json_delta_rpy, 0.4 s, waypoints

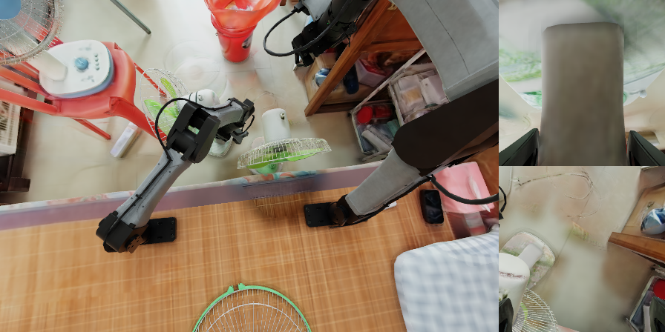R 435 -221 534, 31 -2 -95, 49 -85 18, 92. L 403 78 130, 16 50 -85, -91 41 7, 59. Camera 61 0 901, 20 -7 -98, -9 -99 5

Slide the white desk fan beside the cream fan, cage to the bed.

{"right": {"position": {"x": 0.0, "y": 0.1, "z": 0.0}, "rotation": {"roll": 0.0, "pitch": -0.1, "yaw": 0.0}, "grip": 0.94}, "left": {"position": {"x": -29.4, "y": -6.2, "z": -3.6}, "rotation": {"roll": -3.8, "pitch": 1.6, "yaw": 20.4}, "grip": 0.18}}
